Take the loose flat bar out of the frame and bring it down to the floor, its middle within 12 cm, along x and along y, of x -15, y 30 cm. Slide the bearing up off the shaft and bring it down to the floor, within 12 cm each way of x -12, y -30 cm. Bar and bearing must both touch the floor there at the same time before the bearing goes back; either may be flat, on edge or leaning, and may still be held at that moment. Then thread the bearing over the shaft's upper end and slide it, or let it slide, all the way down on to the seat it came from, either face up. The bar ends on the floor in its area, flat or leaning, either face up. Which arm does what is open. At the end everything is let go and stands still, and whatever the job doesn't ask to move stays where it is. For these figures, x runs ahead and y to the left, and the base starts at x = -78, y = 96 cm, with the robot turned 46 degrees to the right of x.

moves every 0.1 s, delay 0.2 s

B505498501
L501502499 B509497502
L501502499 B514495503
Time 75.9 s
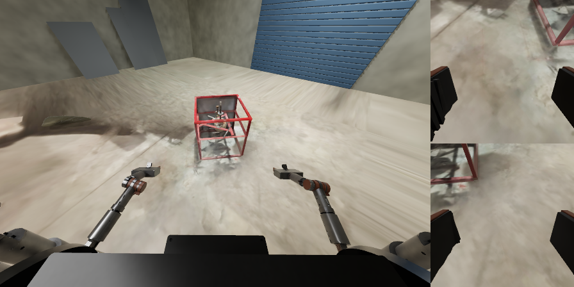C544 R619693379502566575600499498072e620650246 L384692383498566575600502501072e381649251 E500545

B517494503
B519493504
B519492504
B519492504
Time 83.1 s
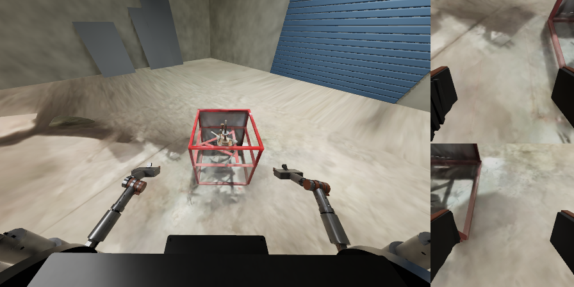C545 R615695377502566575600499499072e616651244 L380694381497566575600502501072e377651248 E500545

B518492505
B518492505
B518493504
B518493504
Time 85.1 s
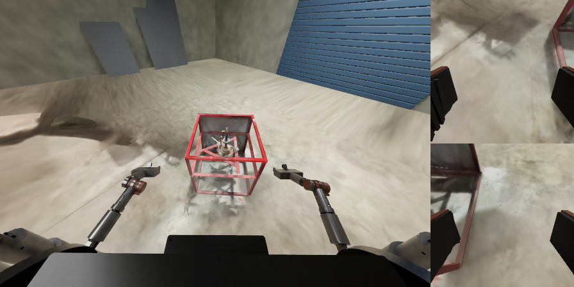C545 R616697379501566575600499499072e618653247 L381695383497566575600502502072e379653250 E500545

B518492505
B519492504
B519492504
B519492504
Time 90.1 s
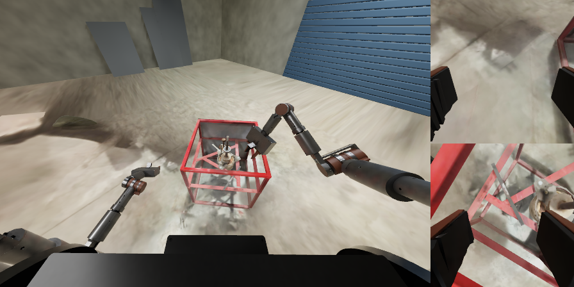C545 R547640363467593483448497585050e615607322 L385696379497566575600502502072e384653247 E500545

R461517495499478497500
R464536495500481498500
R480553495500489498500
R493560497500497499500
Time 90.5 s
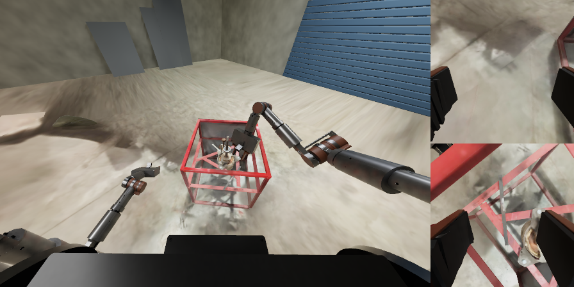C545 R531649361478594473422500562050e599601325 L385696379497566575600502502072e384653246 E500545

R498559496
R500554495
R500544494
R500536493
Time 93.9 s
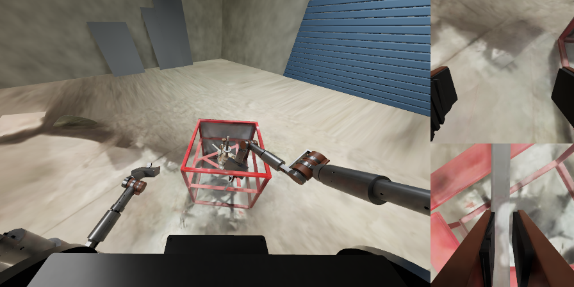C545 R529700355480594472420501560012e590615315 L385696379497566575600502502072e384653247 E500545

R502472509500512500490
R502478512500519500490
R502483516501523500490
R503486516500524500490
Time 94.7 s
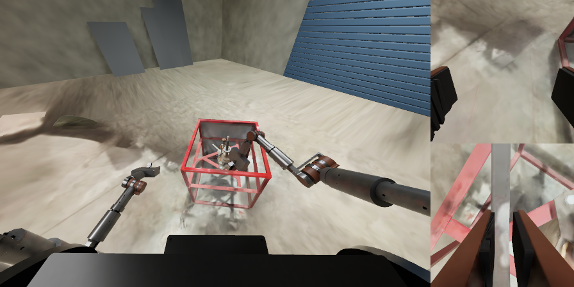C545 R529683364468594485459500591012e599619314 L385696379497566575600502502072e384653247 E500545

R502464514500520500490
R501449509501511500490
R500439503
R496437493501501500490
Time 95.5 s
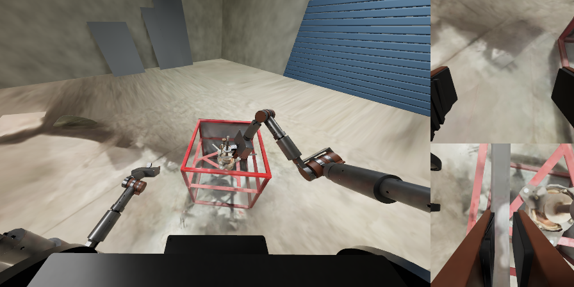C545 R529646364467594497493500600012e601615317 L385696379497566575600502502072e384653247 E500545

R479499440500504500490
R479502439500504500490
R479501438500504500490
R479505438500504500490
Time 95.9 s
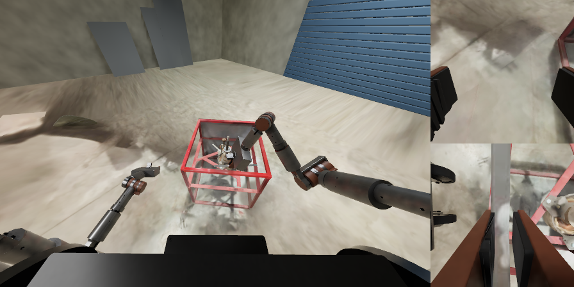C545 R520641337466594501502500600012e595623309 L385696379497566575600502502072e384653247 E500545

R478509439500503500490
R482527449500503500490
R486543458500502501490e508525468
R494556474e522525471
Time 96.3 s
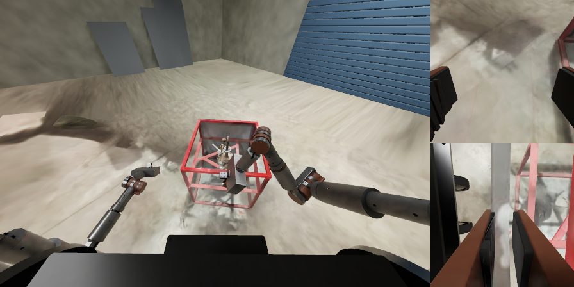C545 R510645313465594503507499600012e590632298 L385696379497566575600502502072e384653247 E500545

R499563489
R502566496
R503567497
R503566498
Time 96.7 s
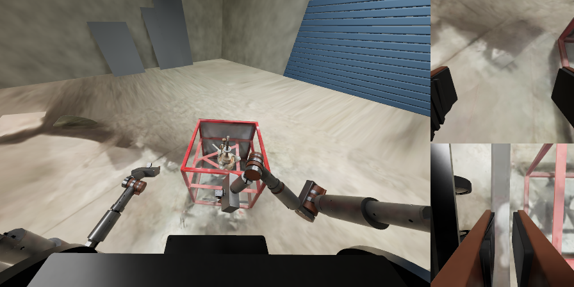C545 R508667307464593504508499600012e596641287 L385696379497566575600502502072e384653247 E500545

R503566497
R503566498
R503566498
R502565498
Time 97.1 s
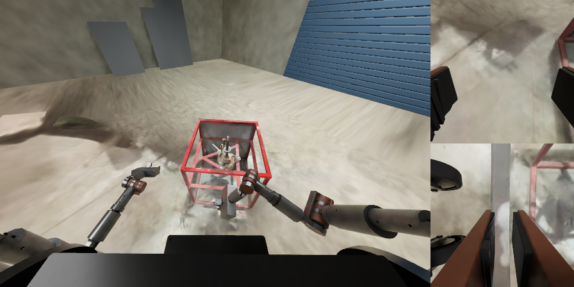C545 R507698307464593504508499600012e603646276 L385696379497566575600502502072e384653247 E500545

R502565497
R502565498
R501564498
R501557498
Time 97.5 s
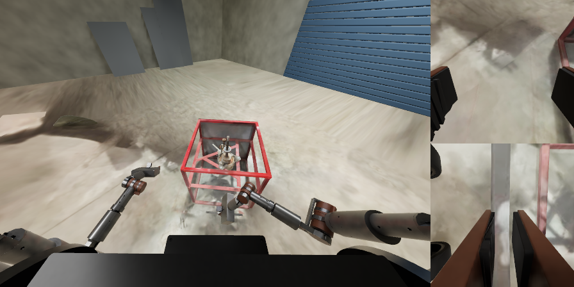C545 R509723308465594504508499600012e604648271 L385696379497566575600502502072e384653247 E500545

R501552498
R501543499e478498496
R500534499
R499524499
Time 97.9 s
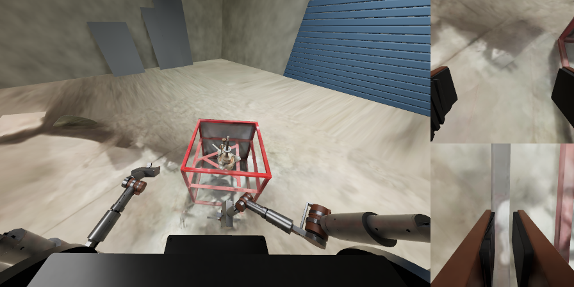C545 R510747307466594503508499600012e597648269 L385696379497566575600502502072e384653247 E500545

R500517499
R499508500
R499502499
hold
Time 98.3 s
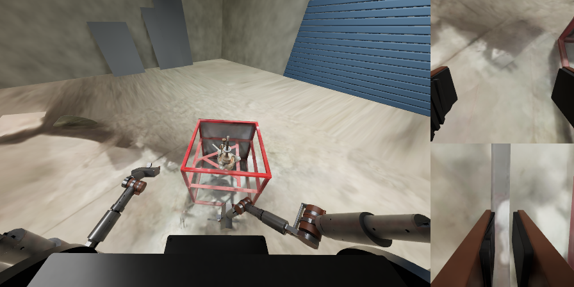C545 R510757306466594503508500600012e591648269 L385696379497566575600502502072e384654247 E500545

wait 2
R500507500e500507500 L500507500e500507500
R501514500e500514500 L500514500e500514500
R500518500e500518500 L500518500e500518500
R500518500e499518500 L500517500e500518500
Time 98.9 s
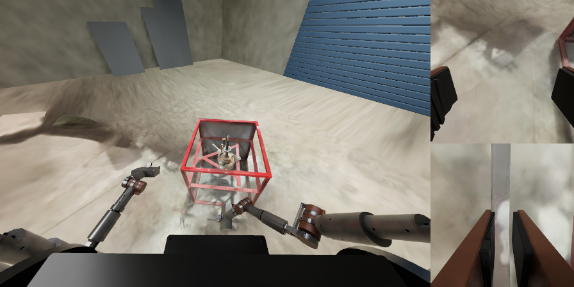C544 R507755309466594503508500600012e588645271 L383694382497566575600502502072e381651249 E500545

R500518500e499518500 L500517500e500518500
R500517500e500517500 L500518500e500518500
R500517500e500518500 L500518500e500518500
R500518500e499518500 L500518500e500518500
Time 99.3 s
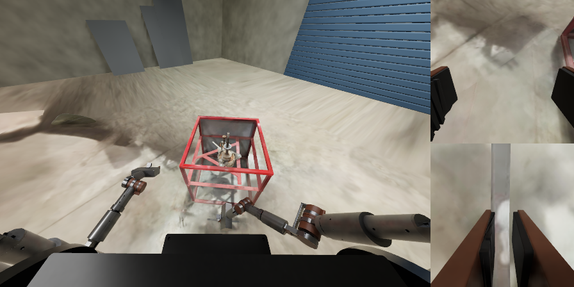C544 R508753310466594503508500600012e588644273 L383692382497566575600502502072e382650250 E500545

R500518500e499518501 L500518500e500518500
R500518500e500518501 L500517500e500518500
R500512500e499512500 L500512500e500512500
R500506500e499506500 L500506501e500506500
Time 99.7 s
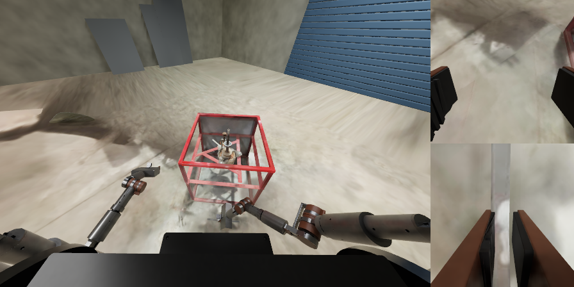C544 R508753311466594503508500600012e588643273 L384692383497566575600502502072e382649251 E500545

R500502500e500503500 L500503500e500503500
R499502500e501504500 L500502500e500504500
R499503500e501506500 L500502500e500505500
R500503500e500504500 L500503500e500504500
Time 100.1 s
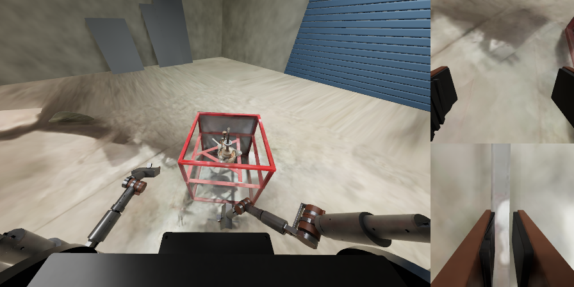C545 R509755306466594503509500600012e589644268 L385694379497566575600502502072e382650247 E500545

R500502500e501504500 L500503500e499504500
R500503500e501505500 L500503500e500505500
R500503500e502506500 L500503500e500506500
R500503500e501504500 L500503500e500504500
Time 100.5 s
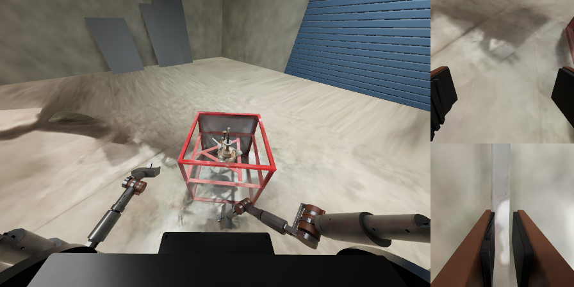C544 R508754307466594502507500600012e588644270 L383693378496566575600502503072e383650246 E500545

R500502499e500503500 L500503500e500503500
R500503500e500504500 L500503500e500504500
R500503500e501505500 L500503500e499505500
R500503500e500504500 L501503500e500505500
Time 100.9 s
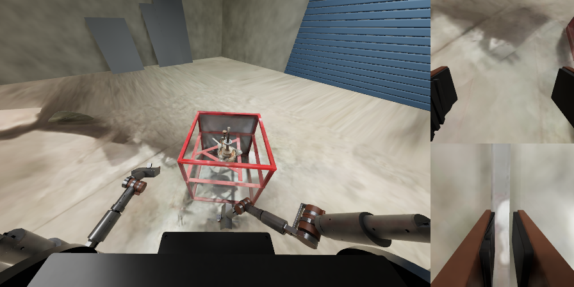C544 R508754307466594503507500600012e588644270 L383693378496566575600502503072e383650246 E500545

R500503500e500504500 L500502500e500504500
R500503500e501505500 L500502500e500505500
R500503500e500504501 L500503500e500504500
R500502500e500503500 L500503500e500504500
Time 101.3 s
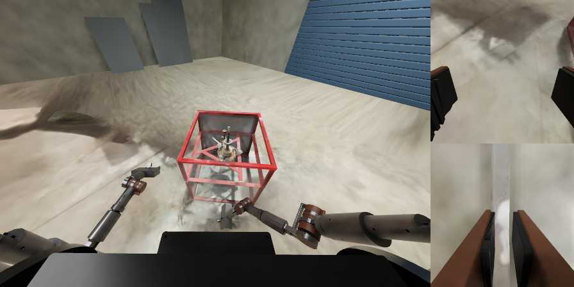C544 R508754308466594503509500600012e589644270 L385693381497566575600502501072e383650249 E500545

Re501504500 L500502500e499503500
Re501504500 Le499503500
Re502504500 Le500504500
Re502504500 Le500504500
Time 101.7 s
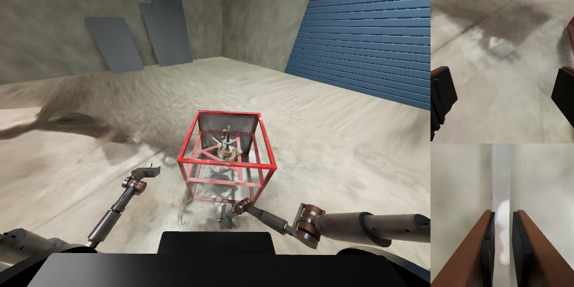C544 R509754308466594503509500600012e588643270 L385694381498566575600502501072e383650249 E500545

Re502504500 Le500503500
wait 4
R492501501
R485501502
R480499502
R479499503
R482499502
R486499502
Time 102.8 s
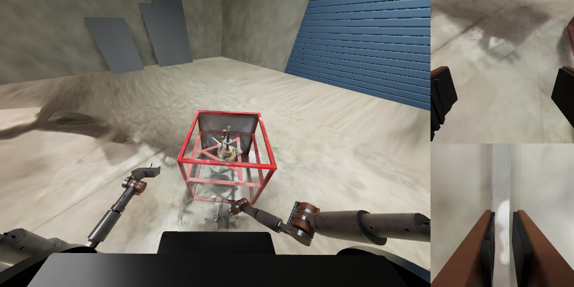C544 R502755308466594503509500600012e581641272 L385694381498566575600502501072e383650249 E500545

R493500501500501500526
R497499501500501500526
R500500500500500500513
hold
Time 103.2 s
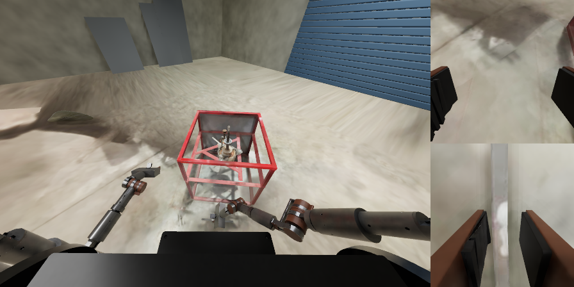C544 R498754309466594503510500600037e576638274 L385694381498566575600502501072e383650249 E500545

hold
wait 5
R500490500
R500479500
R500464501
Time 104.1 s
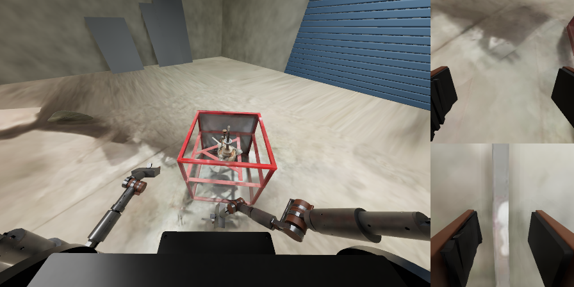C544 R497753309466594503510500600037e577639274 L385694381498566575600502501072e383650249 E500545

R502454500
R501445501500501499536
R501439501500502498536
R499436502501502499516
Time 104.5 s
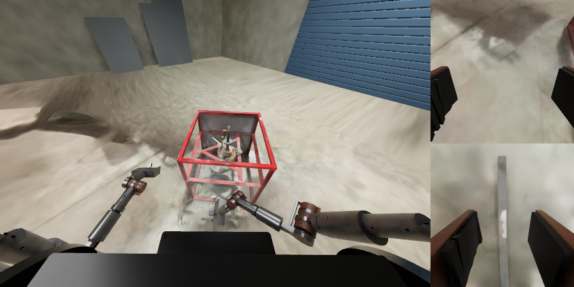C544 R497736309466594503511501599047e586642271 L385694381498566575600502501072e383650249 E500545

R499436502501503499500
R499435503500503498500
R499434503500503498500
R498434503501503499500
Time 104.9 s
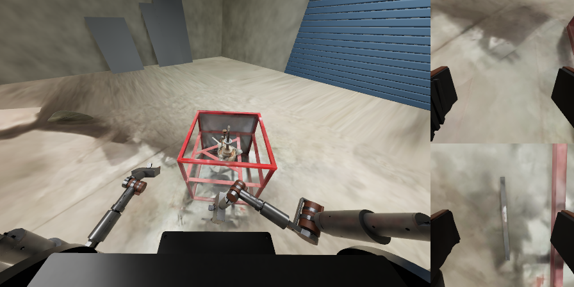C544 R498709308469595503515501599072e590643273 L385694381498566575600502501072e383650249 E500545

R498435503501503499500
R498435503500503499500
R497434503500503499500
R497434503500503499500
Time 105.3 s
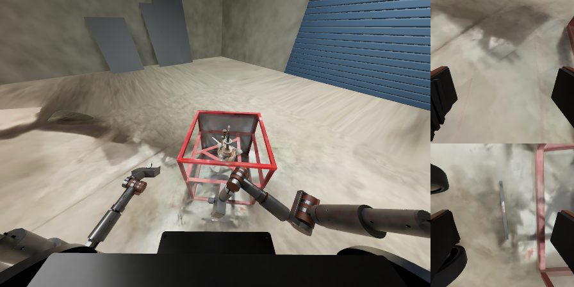C544 R499679309474596505520501598072e584638280 L385694381498566575600502501072e383650249 E500545

R497433503500503499500
R498433503501503499500e474470530
R497433503501503499500e474465533
R500433506501504499500
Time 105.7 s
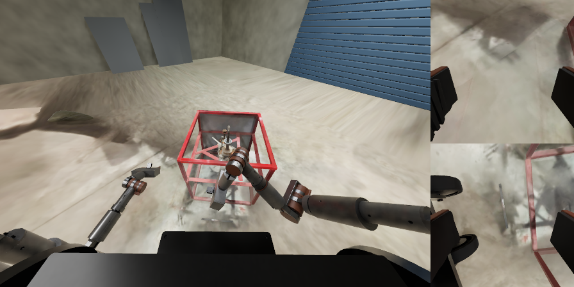C544 R499654310477597505525501597072e574630288 L385694381498566575600502501072e383650249 E500545

R501433508501505500500
R509440520503509502500e491462533
R516446531504513504500e506465537
R527464545506517506500
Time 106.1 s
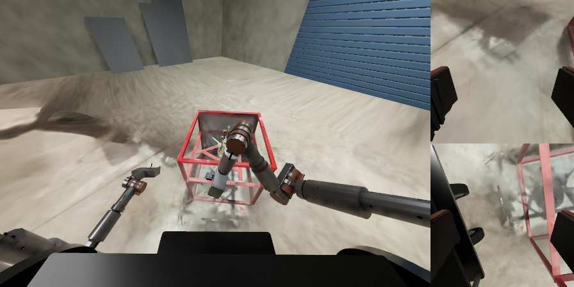C544 R500627312478597507532501595072e565616300 L385694381498566575600502501072e383650249 E500545

R532478552507519509500
R536491555507520509500e546502522
R537498555507521509500e552506519
R538503556508521509500
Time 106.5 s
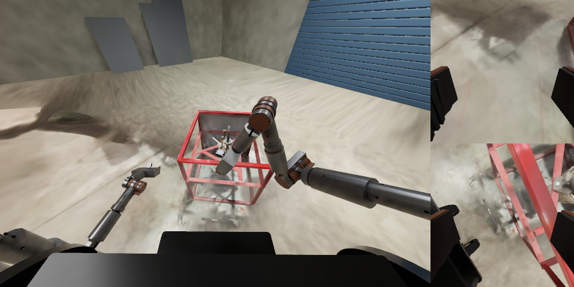C544 R512612334470592524559498581072e576610311 L385694381498566575600502501072e383650249 E500545

R536505557509520510500
R529515556511518510500
R522524555513518511500
R515535551515516510500
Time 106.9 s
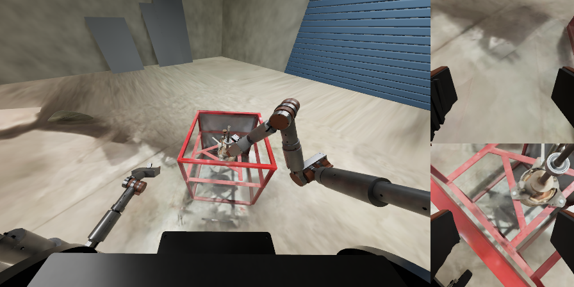C544 R525613355467584543578498563072e592615313 L385694381498566575600502501072e383650249 E500545

R509541547517513509500e533537464
R504541540514511508500e524530466
R503539536512509506500
R498531529507505503500
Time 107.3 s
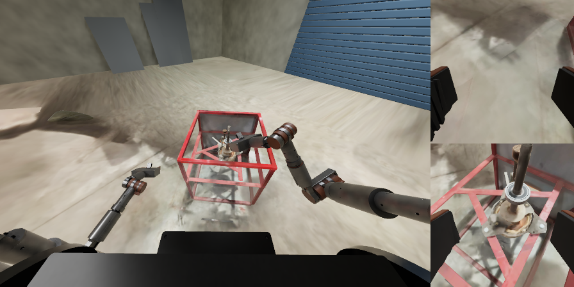C544 R530625378467564570590499543072e605629302 L385694381498566575600502501072e383650249 E500545

R494526523501502501500
R493515518
R495510513
R497505506
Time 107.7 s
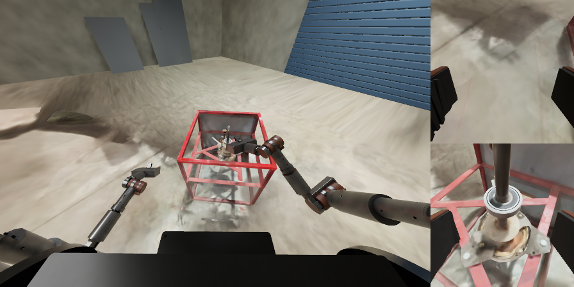C544 R529638390470556577593499537072e607634295 L385694381498566575600502501072e383650249 E500545

hold
hold
hold
R497503507
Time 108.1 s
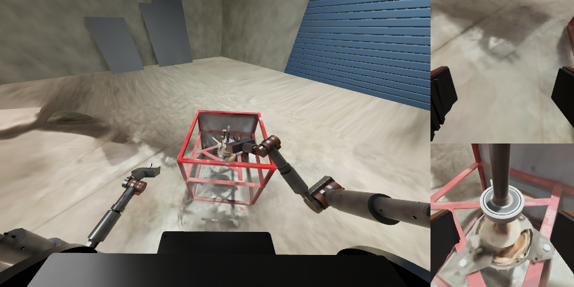C544 R528640393470557577593500537072e606633296 L385694381498566575600502501072e383650249 E500545

R494507513
R493510516
R492511517
R492511516
R493511516
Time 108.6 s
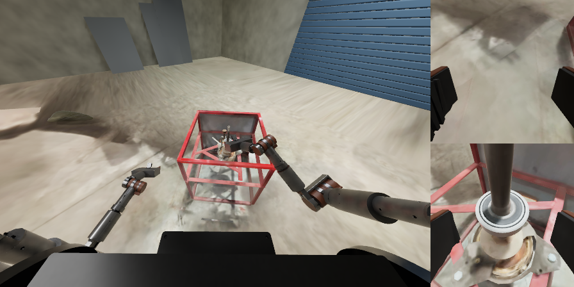C544 R526643398470556577593500537072e604632297 L385694381498566575600502501072e383650249 E500545

R495509512
R496507509
R498504505501500500460
R500501501501500500460
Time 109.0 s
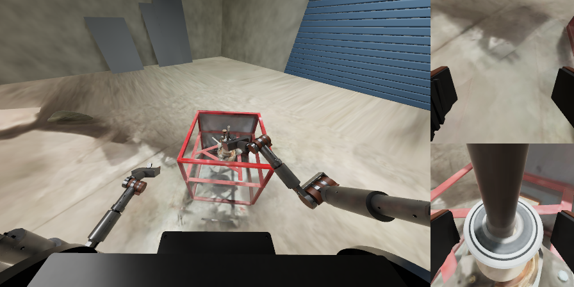C544 R523647405470556577593500537072e601631299 L385694381498566575600502501072e383650249 E500545

R500500500500500500460
R500500500500500500460
R500500500500500500460
R500501500500500500460
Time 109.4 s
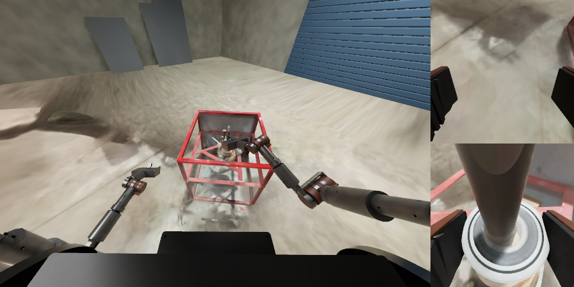C544 R523647405470556577593499537052e600631299 L385694381498566575600502501072e383650249 E500545

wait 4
R499499500
R498498500
R499494500
R500490500
R500485501
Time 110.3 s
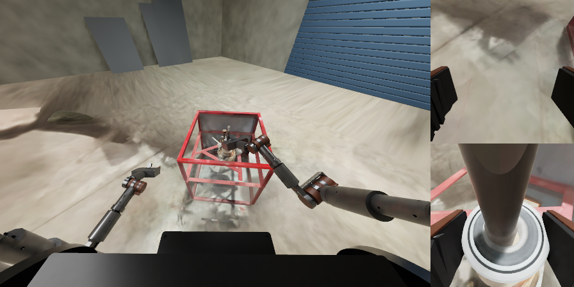C544 R523647405470556577593499536052e600630300 L385694381498566575600502501072e383650249 E500545

R499481501
R499480500
R500480500
R500480501
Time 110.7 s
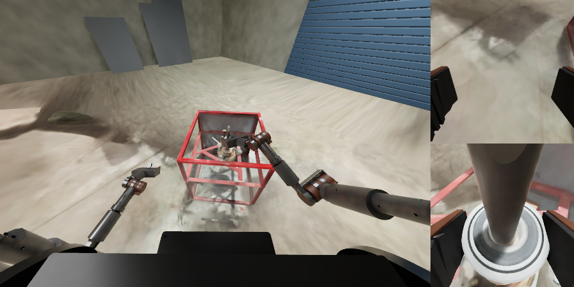C544 R523641405470556577593499537052e599629302 L385694381498566575600502501072e383650249 E500545

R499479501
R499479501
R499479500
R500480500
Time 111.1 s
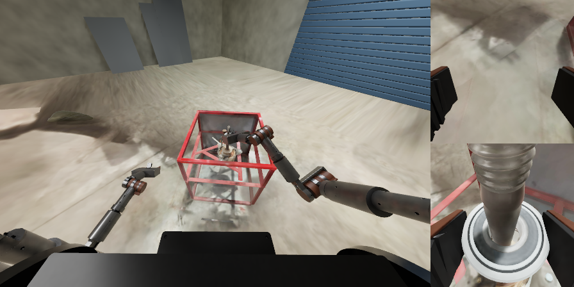C544 R523633405470556577593499536052e598626304 L385694381498566575600502501072e383650249 E500545

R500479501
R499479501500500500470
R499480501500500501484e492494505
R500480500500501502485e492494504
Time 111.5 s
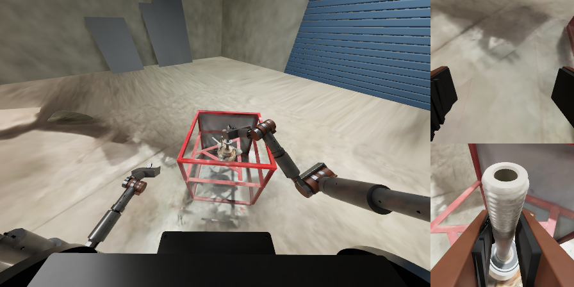C544 R523625405470556577593498537016e597623307 L385694381498566575600502501072e383650249 E500545

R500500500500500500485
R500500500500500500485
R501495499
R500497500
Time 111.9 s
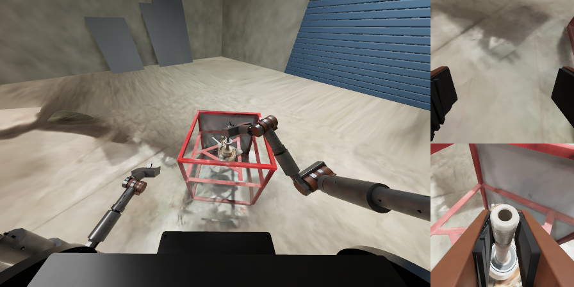C544 R523620405470556577593497538016e596622309 L385694381498566575600502501072e383650249 E500545

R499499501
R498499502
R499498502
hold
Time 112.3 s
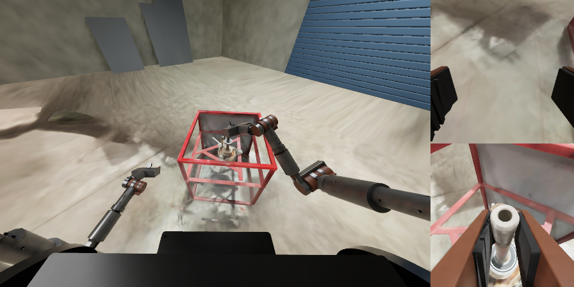C544 R523620405471557577593497538016e596621309 L386694381498566575600502501072e383650249 E500545

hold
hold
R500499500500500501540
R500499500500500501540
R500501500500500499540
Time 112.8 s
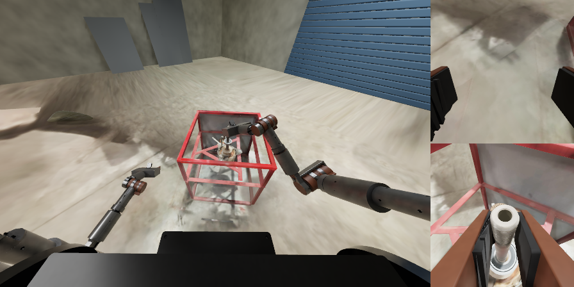C544 R522619405470556577593499537029e595621309 L385694381498566575600502501072e383650249 E500545

R500501500500500499519
R500500500500500500507
hold
hold
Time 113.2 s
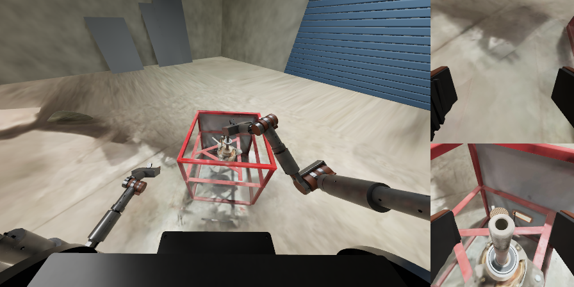C544 R522619406470556577593498537071e595621309 L385694381498566575600502501072e383650249 E500545

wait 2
R504501490
R508501480500501501500
R511509473
R513518468499501501500
R511531473
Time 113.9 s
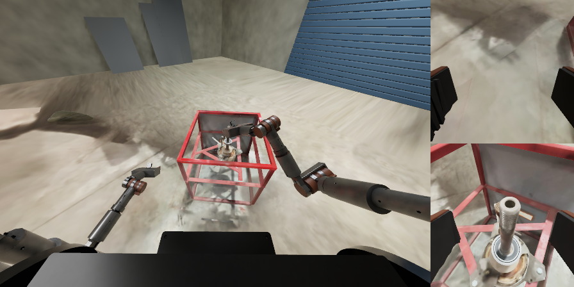C544 R523618400469555577593500537072e597624306 L385694381498566575600502501072e383650249 E500545

R508539481
R504538491
R500531499
R498520506
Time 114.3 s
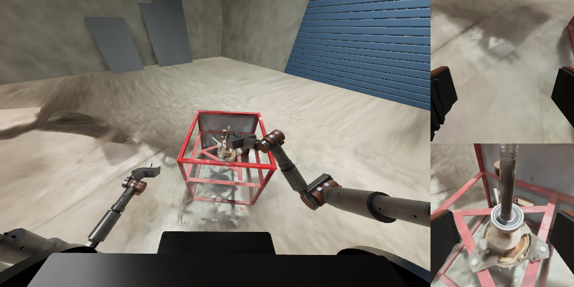C544 R527632390469556577593501537072e603632297 L385694381498566575600502501072e383650249 E500545

R497513509
R497505506
hold
hold
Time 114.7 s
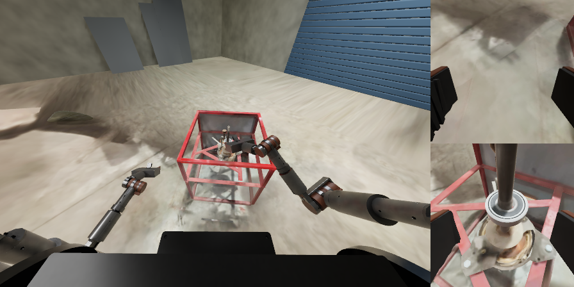C544 R527639393470556577593500536072e604634295 L385694381498566575600502501072e383650249 E500545

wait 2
R499505506
R497510511
R495512514
R494513516
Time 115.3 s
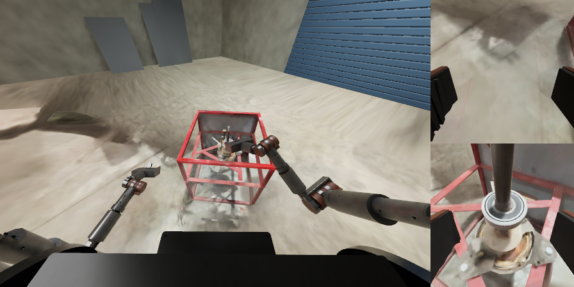C544 R527641395470556577593500536072e603633296 L385694381498566575600502501072e383650249 E500545

R494512516
R494511516
R495509513
R496507509
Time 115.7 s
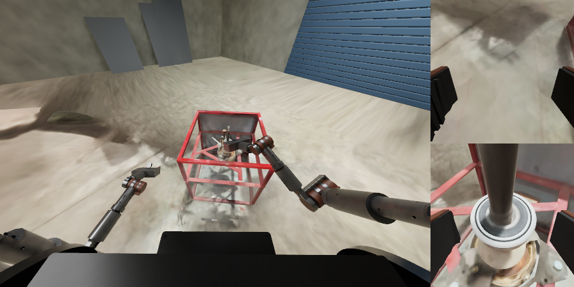C544 R524645401470556577593500536072e601632297 L385694381498566575600502501072e383650249 E500545

R498503504500499500460
R499501501500499500460
R500500501500500500460
R500500500500500500460
